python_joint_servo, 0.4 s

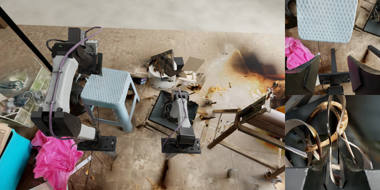R joints -3 195 79 64 29 32, 337 -314 -399, 51 -51 -69, -70 -71 0, 19. L joints 0 82 91 -72 4 4, 296 223 245, 46 -7 -88, -9 -100 3, 58. Camera -148 -31 844, 48 2 -88, 3 -100 -1
right.servo_j([-0.055, 3.395, 1.373, 1.110, 0.499, 0.552])
right.gripper.move(0.019)
left.servo_j([0.005, 1.425, 1.595, -1.256, 0.070, 0.073])
left.gripper.move(0.058)

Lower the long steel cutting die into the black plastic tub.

right.servo_j([-0.051, 3.416, 1.378, 1.114, 0.479, 0.539])
right.gripper.move(0.000)
left.servo_j([-0.161, 1.430, 1.484, -1.067, 0.009, -0.065])
